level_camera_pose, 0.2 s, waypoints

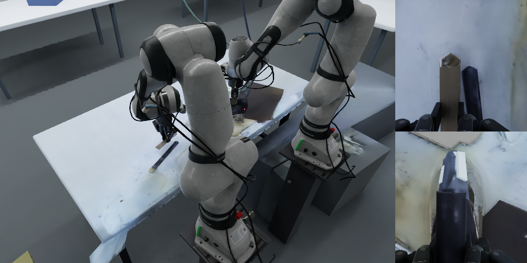R 184 852 1146, 1 100 1, 12 -1 99, 33. L -152 905 936, 1 100 0, 80 0 -60, 24. Camera 950, 0 68 74, 100 0 0
R546713537501600501512499599033 L462726484501600500580500440024

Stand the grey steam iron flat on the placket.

R546713536501600500512500599000 L471723483500600500575500434000
